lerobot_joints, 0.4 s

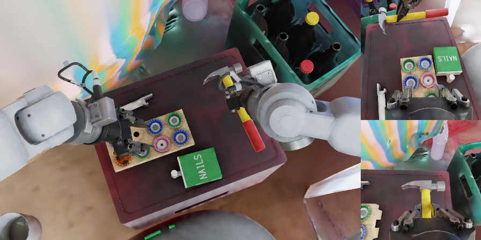R joints 9 12 -50 133 132 -30 65, 415 -256 428, 49 2 -87, 6 -100 1, 18. L joints -55 -59 101 -107 -74 21 31, 377 -42 434, -9 -51 -86, -99 14 2, 43. Camera 136 -25 1389, 25 -10 -96, -36 -93 0
{"right_j1.pos": 9.4, "right_j2.pos": 12.0, "right_j3.pos": -50.2, "right_j4.pos": 132.8, "right_j5.pos": 131.5, "right_j6.pos": -30.1, "right_j7.pos": 64.6, "right_grip.pos": 19, "left_j1.pos": -54.7, "left_j2.pos": -58.5, "left_j3.pos": 101.1, "left_j4.pos": -106.7, "left_j5.pos": -74.3, "left_j6.pos": 21.1, "left_j7.pos": 30.7, "left_grip.pos": 44}

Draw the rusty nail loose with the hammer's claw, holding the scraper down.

{"right_j1.pos": 9.5, "right_j2.pos": 11.9, "right_j3.pos": -50.1, "right_j4.pos": 133.2, "right_j5.pos": 131.2, "right_j6.pos": -29.8, "right_j7.pos": 64.6, "right_grip.pos": 0, "left_j1.pos": -51.6, "left_j2.pos": -66.1, "left_j3.pos": 102.4, "left_j4.pos": -87.1, "left_j5.pos": -58.5, "left_j6.pos": -2.7, "left_j7.pos": 56.6, "left_grip.pos": 43}
